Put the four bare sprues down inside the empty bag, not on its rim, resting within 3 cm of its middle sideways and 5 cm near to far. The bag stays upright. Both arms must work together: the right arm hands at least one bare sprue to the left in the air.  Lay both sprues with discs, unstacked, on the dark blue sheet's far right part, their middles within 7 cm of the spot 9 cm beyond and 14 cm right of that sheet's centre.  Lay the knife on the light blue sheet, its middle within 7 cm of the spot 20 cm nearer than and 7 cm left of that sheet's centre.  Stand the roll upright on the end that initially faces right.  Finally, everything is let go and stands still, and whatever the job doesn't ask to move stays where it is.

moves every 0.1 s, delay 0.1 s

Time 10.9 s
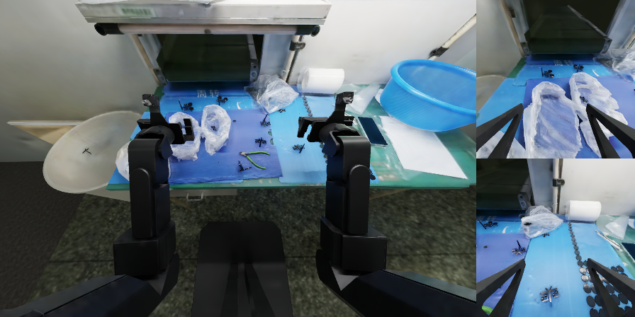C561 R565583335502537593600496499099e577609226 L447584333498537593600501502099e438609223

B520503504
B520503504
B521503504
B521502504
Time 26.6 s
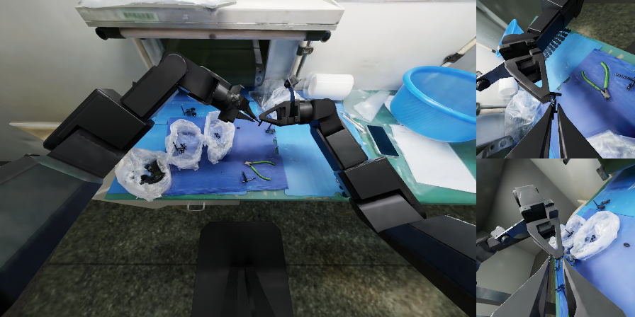C560 R517572329401508494502577563021e602585266 L514575329581559495454558432008e414555295

R525500499500501499521 L492501500498498502493
R534502498501502498521 L485502500497495504493
R527508491502505489512e535481484 L467505502494488510493e475486491
R511515482502508481500e535480482 L449510503492482515493e463476486
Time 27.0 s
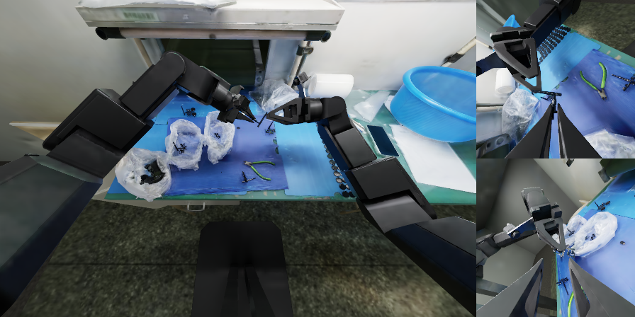C560 R525570330400509495504576565040e607583264 L512576328579561496456552427008e412554294

R495521462505506472500 L433517505492479521493
R483520452506505471500 L433510500490479520493
R477518445506504471500 L434509499492480521493
R478516446507504471500 L436510496491480521493
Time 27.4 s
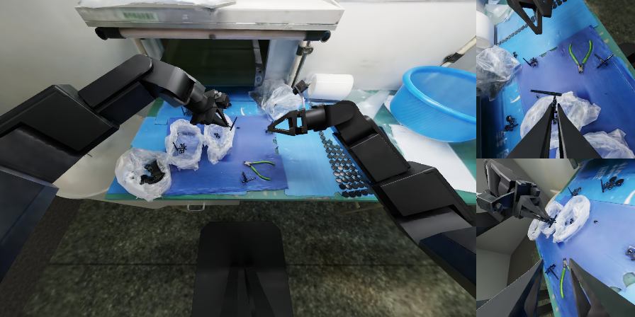C560 R524579321412546512542563565041e616577259 L488583330559581506471528408008e398544288

R478515445507504472500 L436510495490480520493
R476514445506503473500 L437509495490480520493
R474511447506503474500 L444508496491481518493
R468507451506502476500 L452507496492484516493
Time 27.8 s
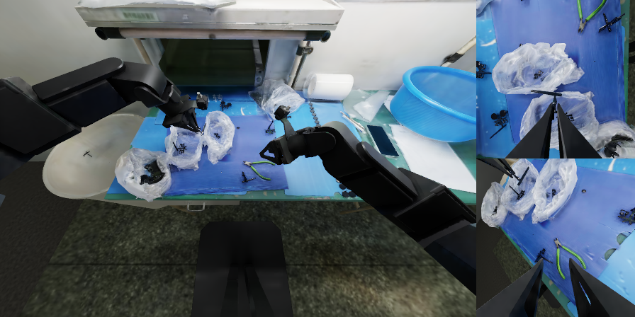C560 R520590304451581531578524558041e610575268 L459589329528596505500505400008e388534281

R471509458503500480500 L468512496495490510493
R477513468502500482500e420400630 L477517499498494506493
R491516487506499482500e432411603 L486525499498496503493
R493524490506498485500e439444564 L491531499499497501493
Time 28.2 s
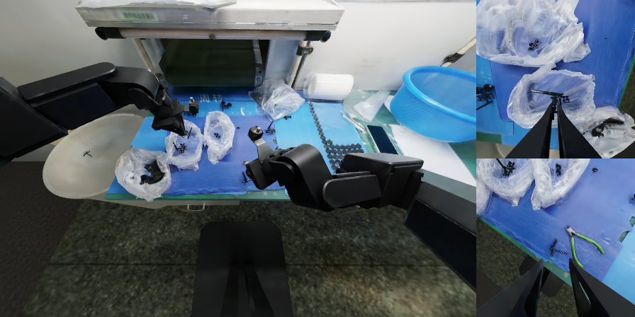C560 R511593293468588535584508554041e592567292 L451593330518598504509503400008e386532279

R495526493503497490500e463480525 L494528495
R499521500501498495500 L497518495
R502510502 L499507499e501498502
R505508499498503499500 L500503499
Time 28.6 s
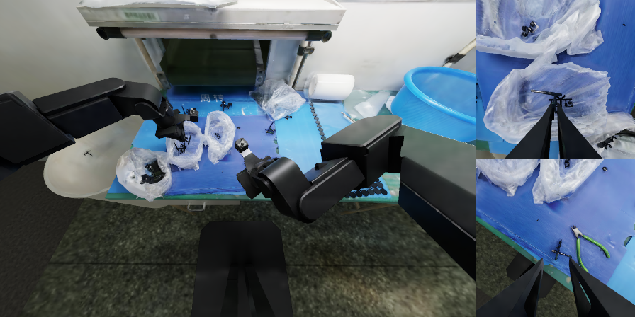C560 R508599291473589537581500559041e580557304 L449601329518598503511502401008e386535278

R505504499 L499501498
R504504499
R503503500 L499498501
R503503500 L499498501
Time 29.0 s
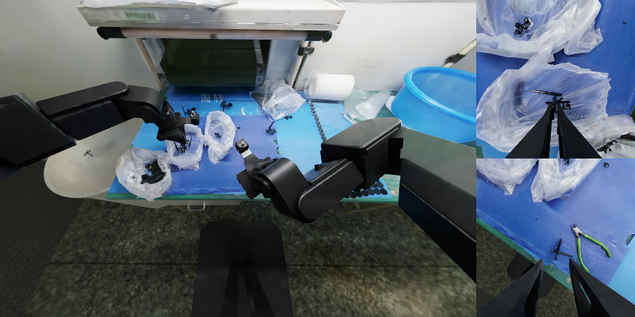C560 R508599291474589537581500558041e580558303 L449603327517598502511500401008e386535278

R503503500 L499498501
R503502499 L499498501
R502501499 L499498501
L499498501
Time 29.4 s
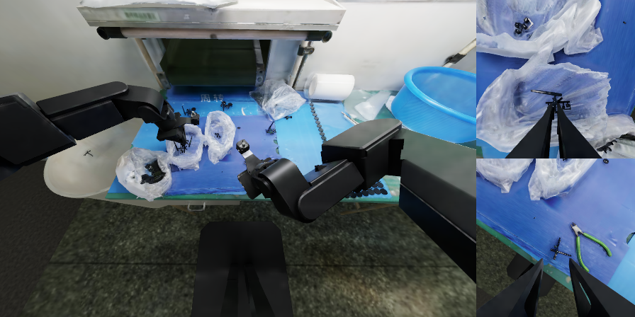C560 R509600291475590537582500558041e581559303 L449603327517598502511500401008e386535278

L499498501
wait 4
R498505503500504500500 L500499500500500500514
R496510505500508500500 L500499500500500500513
R493516506500509499500 L500499500500500500511
R489517505500508500500
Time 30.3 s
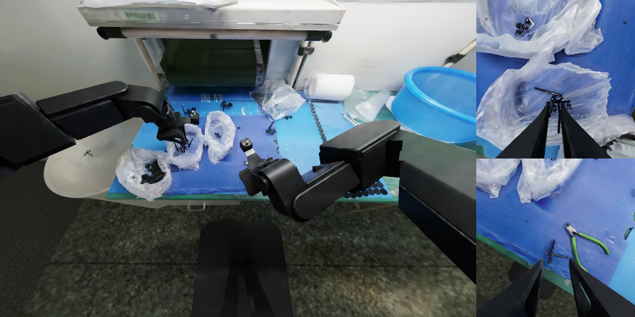C560 R510602294478589540587499550041e580560302 L449603328517598502511500401018e386535279

R491519504499506500500 L500492500
R492514507 L500485500
R493508506 L497470500500500499521
R495506503 L492460501500499499521
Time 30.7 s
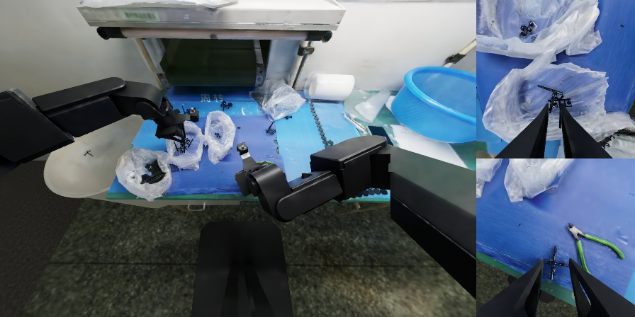C560 R507610295481589541590499544041e579568297 L449598328518598501512499401027e385532277

R496504502 L480460505503495495513
R496503502 L473466507505491491500
R497501501499500501460 L466479507504488491500
R499500500499500500460 L466487509504489492500
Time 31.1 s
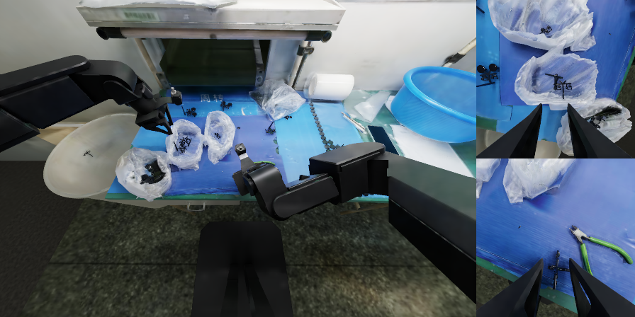C560 R506611296480589541590499545034e580570295 L441587331524597507521502402039e380526272

R500499500499501500473e497493505 L457494513504486489500
R500499501500500500491e496492506 L443497517504481486500
R499498501500498499491 L432502517503478487500
R499499500500499499492 L435505515503479488500
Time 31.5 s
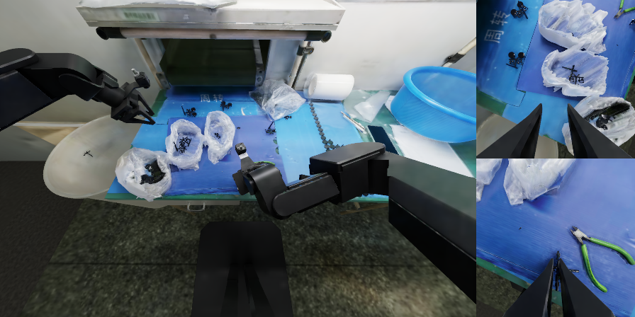C560 R506611296479589540590501544009e580570296 L422581338541588523542504409039e374524261

L450503513502484491500
L458502509501488494500
R498499500 L472501506501492496500
R498499500 L479502502500494497500
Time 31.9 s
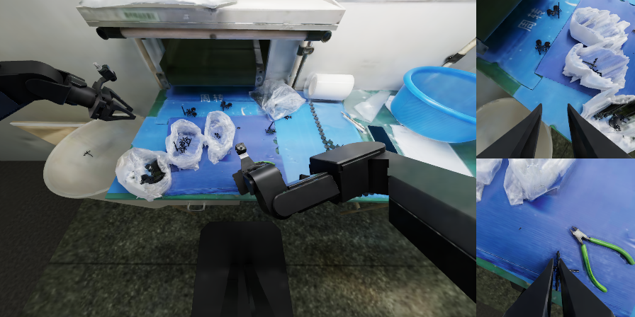C560 R506611296479589541590501544009e580570296 L407581343546582534557502418039e372523256

L489503499499497498500
L494503498
L497503497
L499503497
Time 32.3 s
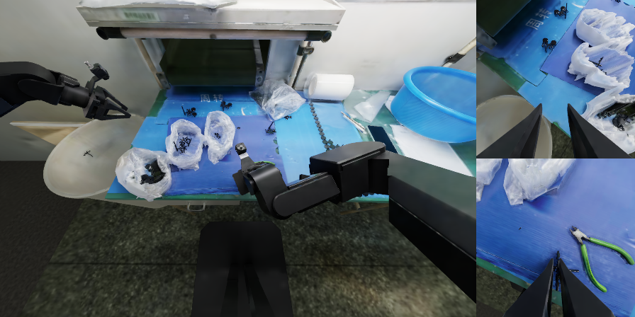C560 R506611296479589541590501543009e580570296 L405581343546582535558502419039e371523256

L498503497
L498503497
L498501498
L498500499
hold
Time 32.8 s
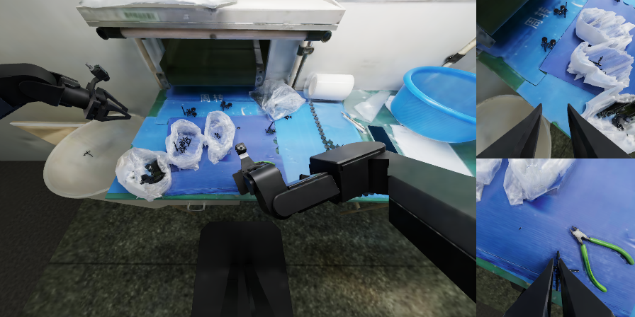C560 R506611296479589541590501543009e580570296 L405582342546582534558501419039e371524255

hold
hold
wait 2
R498492500
R498484501
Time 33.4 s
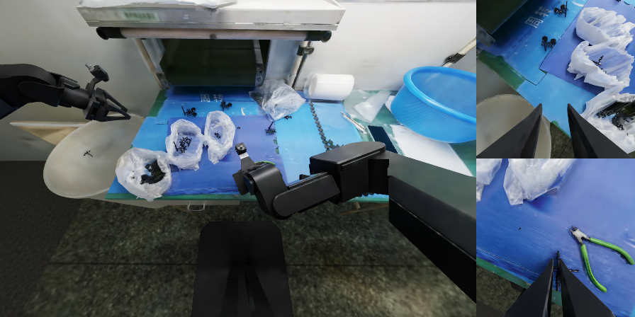C560 R507611296481590540591501542009e579568297 L404582342546582534559501419039e371524255

R488467506500491499492
R475450511502483501492
R461440519502478503492
R454441523502474503492e490456523
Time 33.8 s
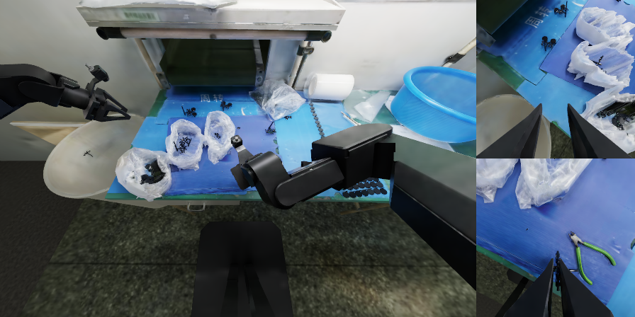C560 R502600298479592533581498559008e577558304 L404582342546582534559501419039e371524255

R445455531502474504492e485462520
R440465538504473502492
R440483541502477501492
R440490541501478501492
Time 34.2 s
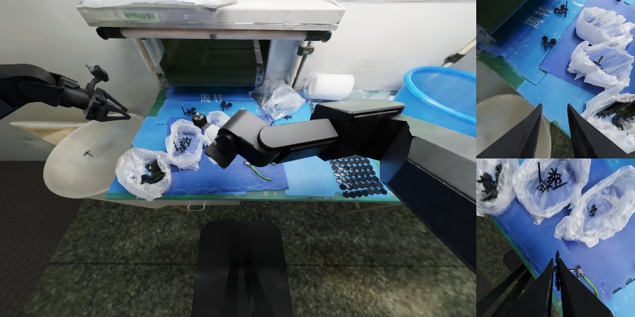C560 R480589307464591520549500587008e572547310 L404582342546582534559501419039e371524255

R449493540501481500492
R455494537502483499492e464471512
R458497533501486499492e461474509
R457499532502488499492
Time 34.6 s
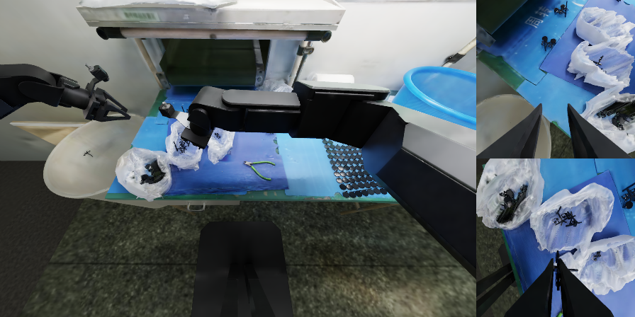C560 R464589317459591510524500597008e561542312 L404582342546582534559501419039e371524255

R462510525501489499492
R469516522501490498492
R483522516500495498492
R491524512
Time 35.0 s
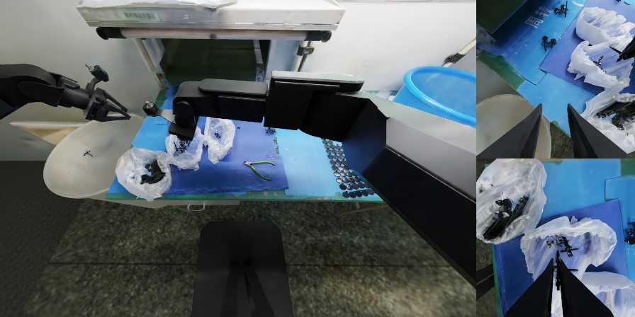C560 R450596326459591503507500600008e548539313 L404582342546582534559501419039e371524255

R496519503
R495516497
R493506493
R493500494e495504498
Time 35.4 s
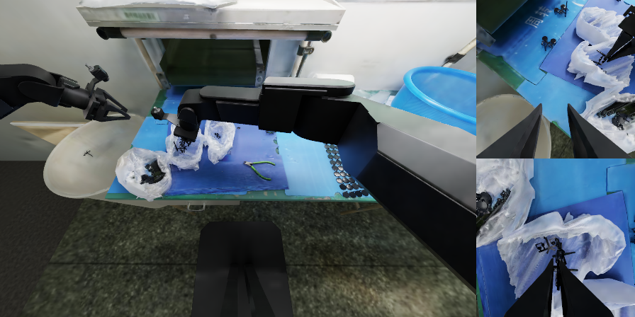C560 R451602329460591504509500600008e546541312 L404582342546582534559501419039e371524255

R493497495e496503498
R492498493
R492495496
R492494496
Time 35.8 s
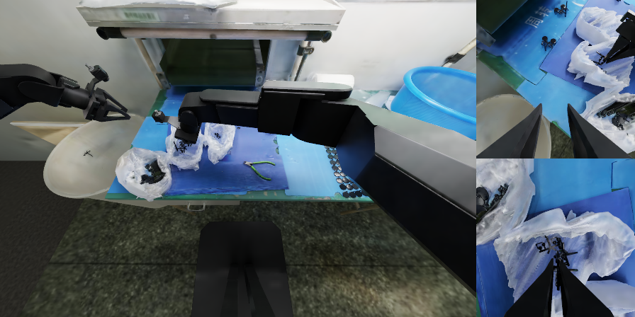C560 R451603328461592504508499600008e545542312 L404582342546582534559501419039e371524255

R494495497
R497496499
R499497500
R499498500
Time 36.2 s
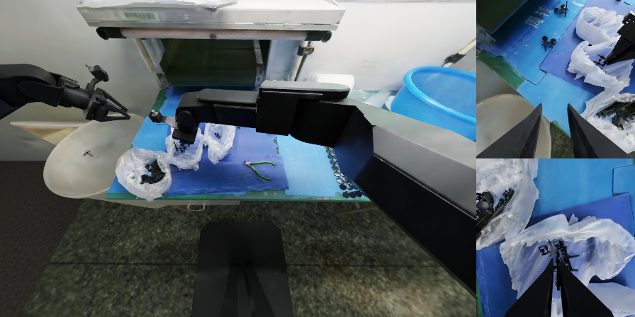C560 R449603327460592503507500600008e544542312 L404582342546582534559501419039e371524255

R499498500
R499498500
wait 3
R500499500500500500514
R500499500500500500513
R500499500500500500510
hold
hold
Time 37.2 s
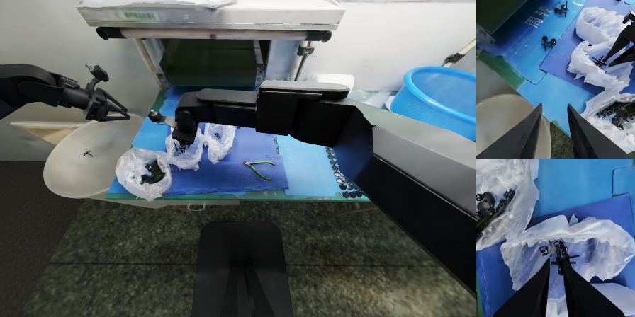C560 R449602327460591503507500600019e544542312 L404582342546582534559501419039e371524255

hold
R501492500
R502485500
R509474501501501501522
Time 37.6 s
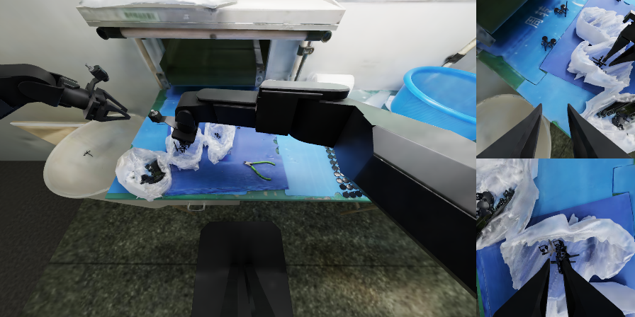C560 R450602326461592502507500600019e546541312 L404582342546582534559501419039e371524255

R517464503502502502522
R536472507503508504514
R554487513505515505500
R567499509505517506500e574523489
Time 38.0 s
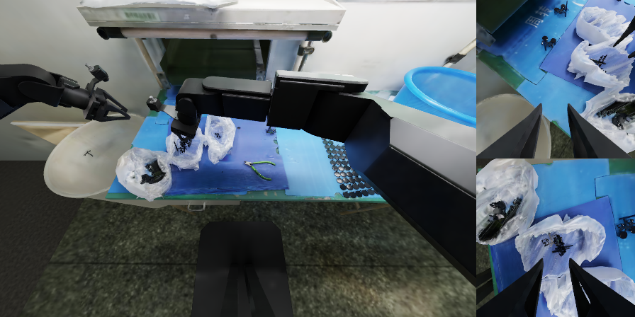C560 R456591329458590509516497599041e554540313 L404582342546582534559501419039e371524255

R569502502503518508500e574530481
R568506497502518508500
R569502500504517507500
R568499502504518508500
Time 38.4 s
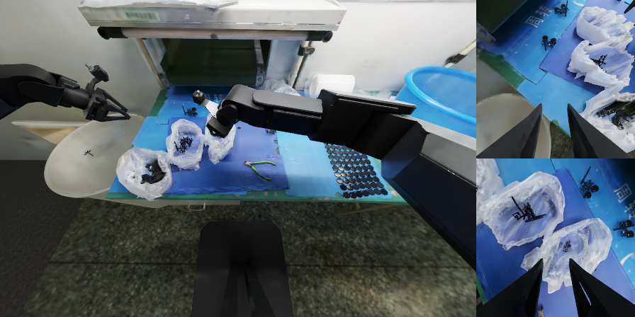C560 R483592334455585528544494590041e581548307 L404582342546582534559501419039e371524255

R570501503504519507500e561520461
R570504502503519506500e557520457
R568503502503519508500
R569501504504519507500
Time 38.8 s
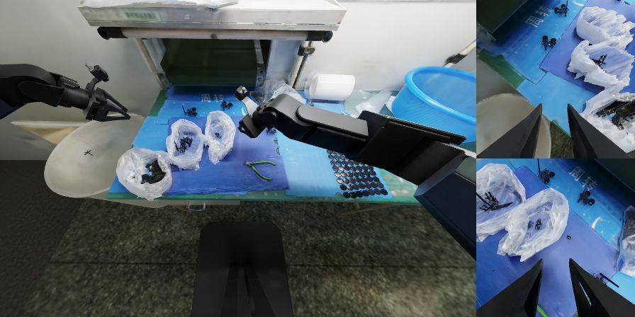C560 R509592338456577546567495574041e603555293 L404582342546582534559501419039e371524255

R571501505504519506500
R562503505504518505500
R554505504502517504500
R533510506501510503500e513508476
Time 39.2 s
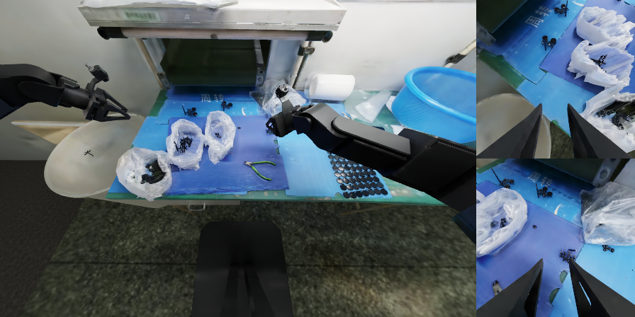C560 R536592343465569563586498551041e619556279 L404582342546582534559501419039e371524255

R521514510500506502500e505509485
R512516511500504500500
R508515510
R501509503
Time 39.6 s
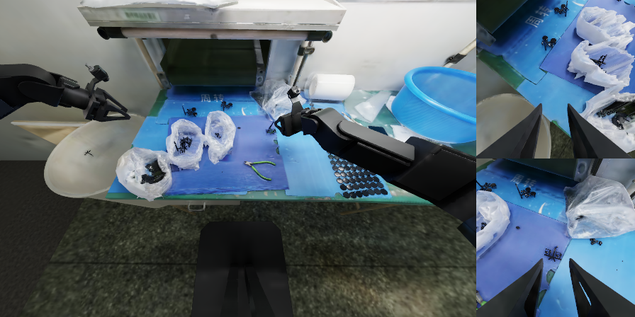C560 R542595347467567566589499546041e621558274 L404582342546582534559501419039e371524255

R499506499
R500504498
R500504498
R500504498
R500503498
R500502499
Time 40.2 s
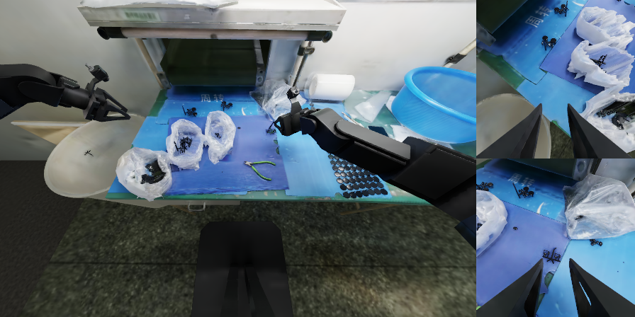C560 R541596347467568566589499545041e621559275 L404582342546582534559501419039e371524255

hold
hold
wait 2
R497505504
R495510508
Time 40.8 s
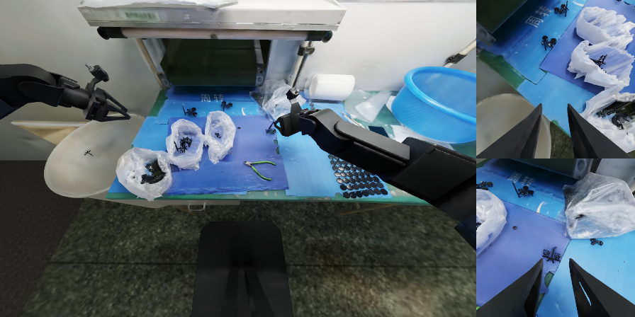C560 R541596348467567566589499545041e620559275 L404582342546582534559501419039e371524255

R492516513
R492520514
R494519514
R497515513
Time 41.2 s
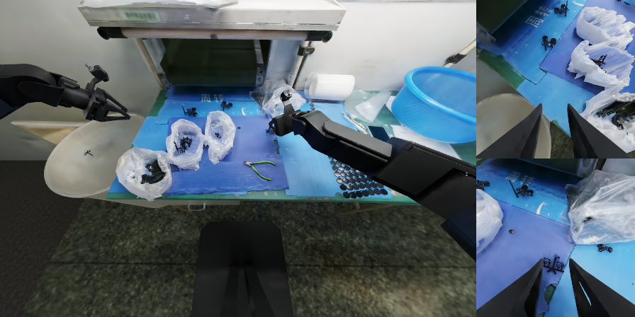C560 R537602352466567566589499546041e616562277 L404582342546582534559501419039e371524255

R499509510
R499505507
R499501505
R499500505
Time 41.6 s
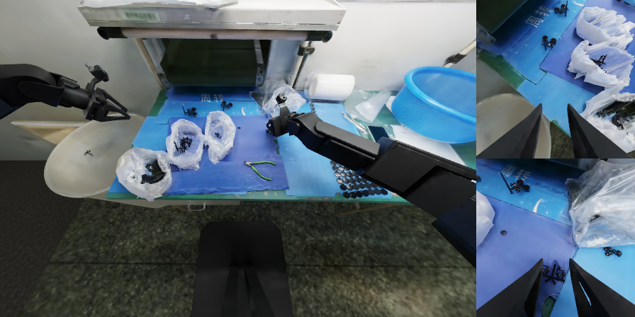C560 R537607355467568566589499545041e614564279 L404582342546582534559501419039e371524255

R499498504500500500460
R499498503500500500460
R499497502500500500473
R500496502500500500493
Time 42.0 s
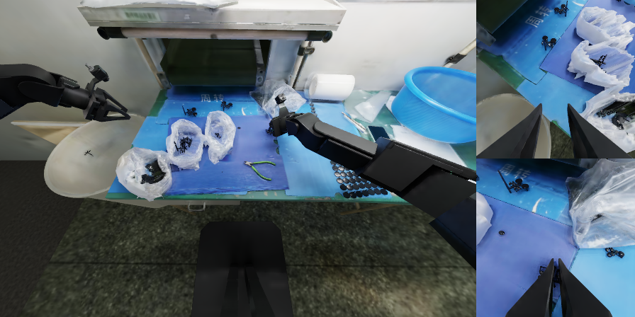C560 R536607356467568566589499545005e613564279 L404582342546582534559501419039e371524255

R500496502
R500496502
R500497501
R500497501
R500497501
R500497501
R500497501
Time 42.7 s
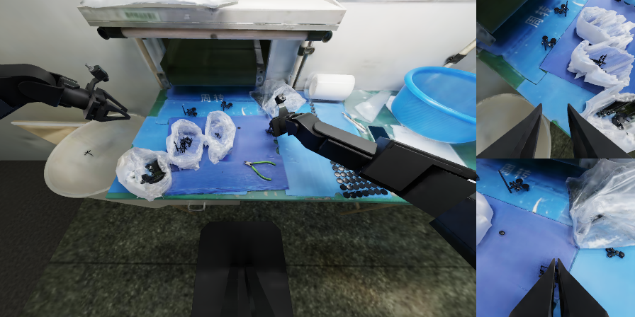C560 R536607356467568566589499545004e613564280 L404582342546582534559501419039e371524255

R500497501
R500498501
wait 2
R500491500
R500484500
R486469497501494500497
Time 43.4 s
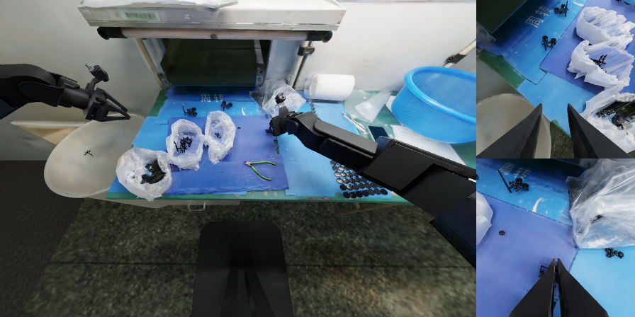C560 R536607356468569565589499545004e613563280 L404582342546582534559501419039e371524255

R472459492501489499497
R456454488501484499497
R444457482500480499497
R431470477499478499497
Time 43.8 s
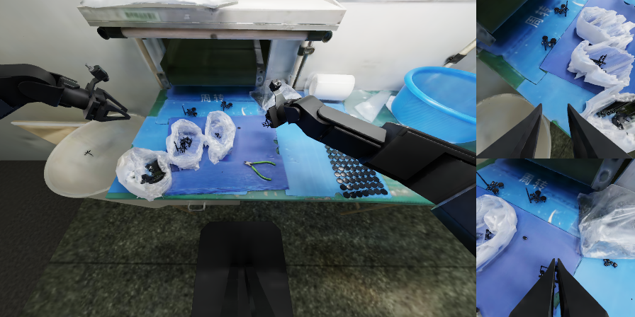C560 R526593353461571559582497557004e611558286 L404582342546582534559501419039e371524255

R429479477499478498497e463501527
R429491476498478497497e457506525
R431496480499480498497
R436498484499482497497
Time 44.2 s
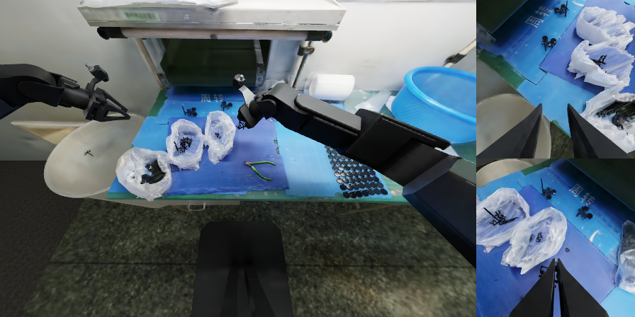C560 R494586341446574539556497583004e594557298 L404582342546582534559501419039e371524255

R436500483498482497497
R434501481498481497497
R434502482498480496497
R437502484498482496497e441495513
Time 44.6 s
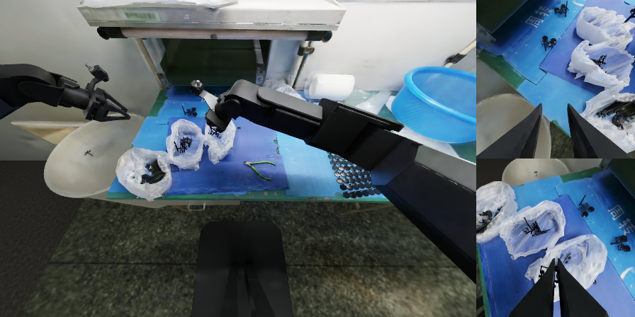C560 R472586333440577523534498594004e576555305 L404582342546582534559501419039e371524255

R440501487498485496497e440495509
R449506488498488498497
R459509493498489498497
R478520499499494497497
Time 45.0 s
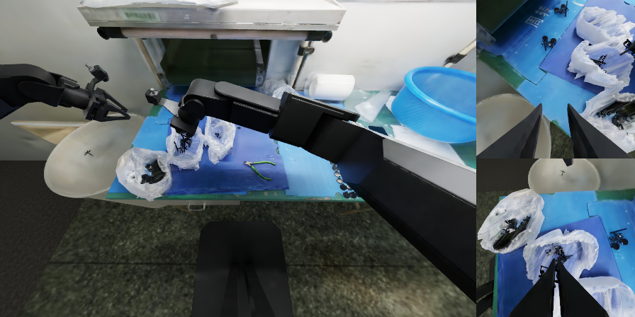C560 R449587325440580507510499600004e556553309 L404582342546582534559501419039e371524255

R489530503
R499528502
R501524499
R500516495
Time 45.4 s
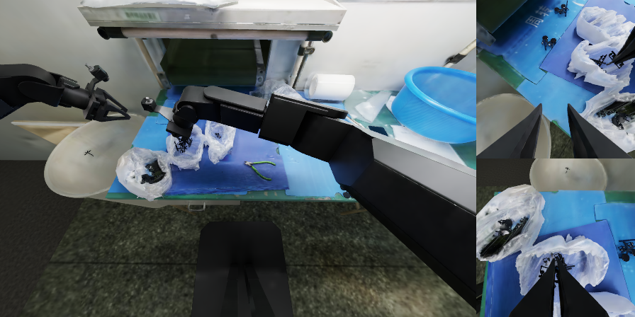C560 R444593327441581506507498600004e549552309 L404582342546582534559501419039e371524255

R499510495
R499506496
R499505496
R499505496
R499505496
R498504496
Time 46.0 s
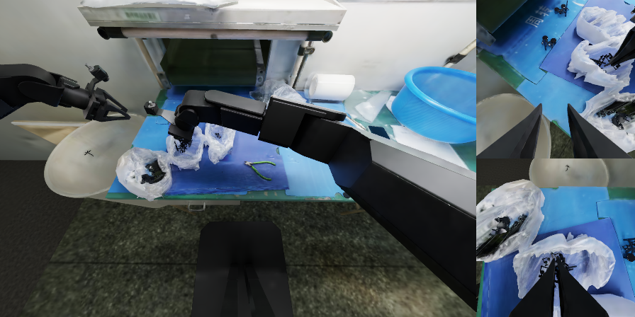C560 R445596326442581505507499600004e549553308 L404582342546582534559501419039e371524255

R499502498
hold
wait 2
R500500500500501500514
R500500500500501500513
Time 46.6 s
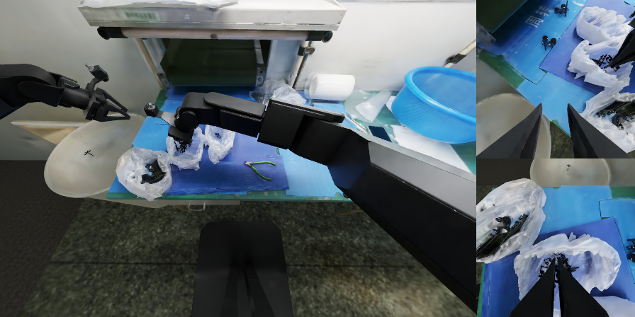C560 R444597326442581505507499600004e549554308 L404582342546582534559501419039e371524255

R500499499500500501511
R500498499
hold
hold
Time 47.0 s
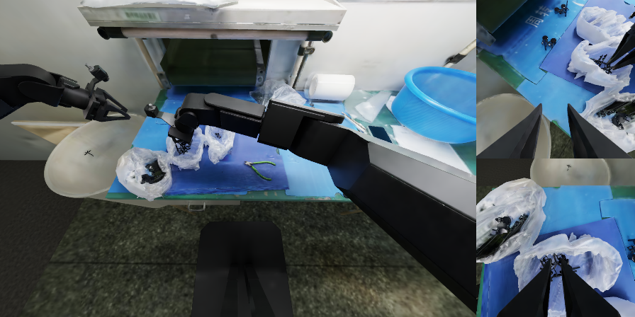C560 R444597326441581505507499600015e549554308 L404582342546582534559501419039e371524255

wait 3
R503492500
R506485500
R520482502499501500520
R537481509499504499520
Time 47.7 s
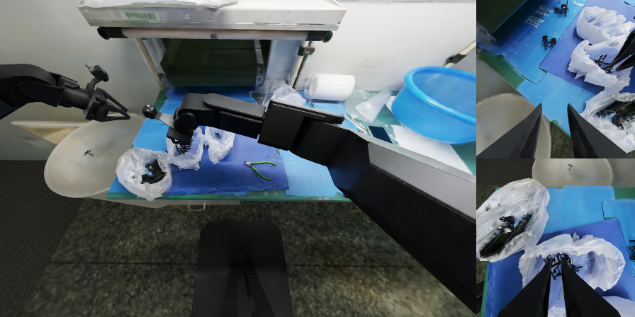C560 R445596323442581504506500600019e551555308 L404582342546582534559501419039e371524255

R556488517500508498512
R564492517500509499500
R567495514499509499500 L505501504501498500500
R568498513498509498500 L509503508501496499500
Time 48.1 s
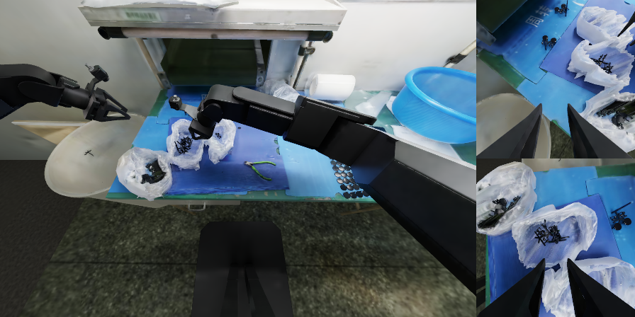C560 R466593329445583509517500599035e568555307 L404582343546582535560501420039e371524255

R566500510498509498500e554507480 L523507517503493496500
R567499512498509498500e553506477 L536510526505491495500
R566499512498510499500 L553515532506491493500
R568499514499510498500 L560516536507490492500
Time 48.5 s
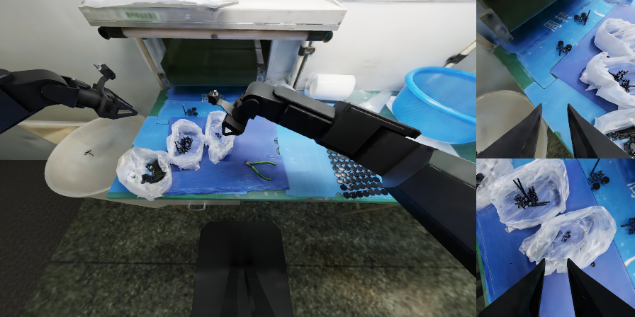C560 R495594335451586514531502595035e592556299 L409586354541577549575502434039e374529259

R568498514499510498500 L555517533507490492500
R569500513498510498500 L550516530507490493500
R569501513498510498500 L539516523504495496500
R569500514498510498500 L534514517501502498500
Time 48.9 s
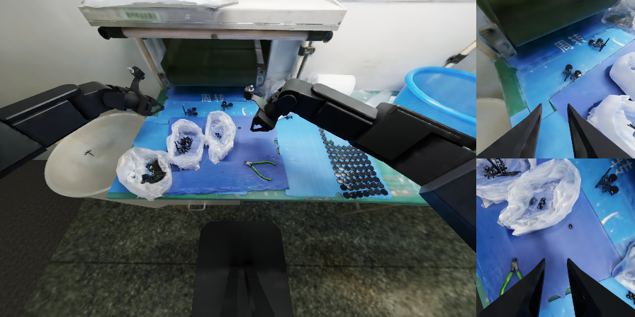C560 R522595341456588518543503590035e609552290 L425593367537569562585501448039e379537268

R569501514498510498500e534491473 L519510513
R571501516498511497500e530492473 L506508511e510510509
R573504517498513497500 L502502506e505507504
R573502517498513497500 L502500504
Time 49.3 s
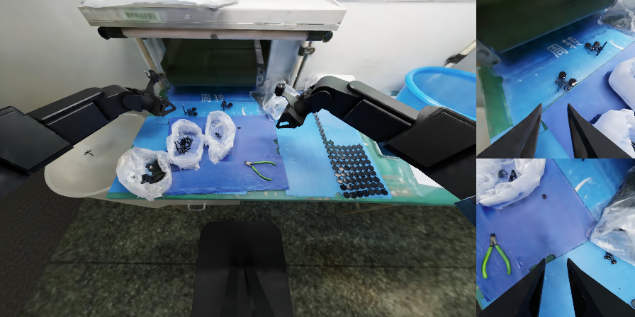C560 R544595344460589521552503586035e620549282 L429596371539568562584501446039e383541272

R574501516498512498500 L505500501
R574502517498512498500 L505500502
R575501518497513497500 L505500501
R575499518498513497500 L505500501
